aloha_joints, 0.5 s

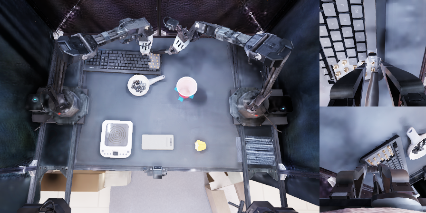R joints -45 17 11 -144 -45 148, 280 -62 97, -4 54 -84, -81 47 34, 23. L joints 38 36 -18 0 72 -141, 305 59 54, 1 0 -100, 100 -5 1, 23. Camera -254 -15 1004, 25 1 -97, 1 -100 -1
[0.657, 0.622, -0.308, 0.003, 1.249, -2.462, 0.37, -0.792, 0.303, 0.183, -2.520, -0.790, 2.584, 0.38]

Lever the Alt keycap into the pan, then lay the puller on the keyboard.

[0.660, 0.645, -0.309, 0.000, 1.251, -2.463, 0.38, -0.792, 0.303, 0.183, -2.520, -0.790, 2.584, 0.00]
